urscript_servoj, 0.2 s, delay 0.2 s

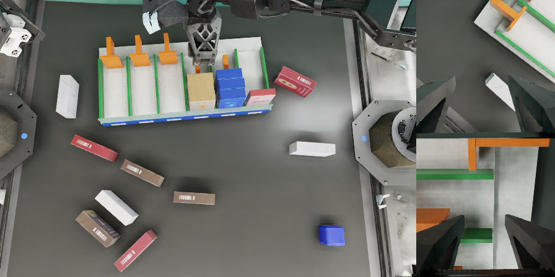R joints -26 33 -11 6 61 -35, 209 6 65, -3 15 -99, 99 11 -1, 33. L joints 44 -43 46 -1 60 2, 161 298 216, 31 -32 -90, -73 -69 0, 42. Camera -137 -3 677, 21 -3 -98, 1 -100 4
servoj([-0.4606, 0.5716, -0.1942, 0.1068, 1.0699, -0.6067]) # right
rq_move(106) # right
servoj([0.7766, -0.7425, 0.8096, -0.0196, 1.0387, 0.0337]) # left
rq_move(64) # left

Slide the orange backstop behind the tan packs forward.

servoj([-0.4530, 0.5638, -0.1936, 0.1090, 1.0696, -0.6061]) # right
rq_move(105) # right
rq_move(62) # left
